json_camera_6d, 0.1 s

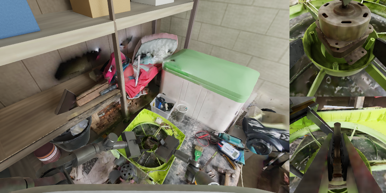R 50 303 974, -75 -24 61, 63 -53 56, 7. L 1 338 1005, 72 17 67, 34 76 -55, 94. Base. Camera 1023, 1 -74 -67
{"right": {"position": [0.050, 0.303, 0.974], "rotation": [-0.192, -0.810, -0.555, 0.631, -0.535, 0.562], "gripper": 0.007}, "left": {"position": [0.001, 0.338, 1.005], "rotation": [0.605, -0.628, -0.489, 0.341, 0.760, -0.554], "gripper": 0.094}, "base": [0.000, 0.000, 0.000]}

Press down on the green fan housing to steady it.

{"right": {"position": [0.049, 0.305, 0.976], "rotation": [-0.191, -0.810, -0.555, 0.631, -0.535, 0.562], "gripper": 0.000}, "left": {"position": [-0.001, 0.340, 1.006], "rotation": [0.612, -0.622, -0.488, 0.337, 0.763, -0.551], "gripper": 0.094}, "base": [0.000, 0.000, 0.000]}
